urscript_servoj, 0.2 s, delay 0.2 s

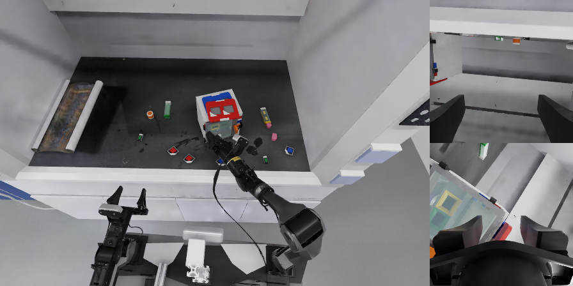R joints 36 95 -52 0 -32 56, 402 -10 162, 81 57 -9, -27 51 81, 53. L joints -4 0 3 -1 8 -3, 187 282 90, 99 -8 -8, 7 100 -7, 86. Camera -86 -37 940, 51 2 -86, 6 -100 1
servoj([0.6335, 1.6525, -0.9121, -0.0010, -0.5554, 0.9726]) # right
rq_move(97) # right
servoj([-0.0622, -0.0051, 0.0467, -0.0160, 0.1349, -0.0548]) # left
rq_move(0) # left

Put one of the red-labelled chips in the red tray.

servoj([0.6368, 1.6937, -0.9218, -0.2576, -0.4703, 0.9152]) # right
rq_move(95) # right
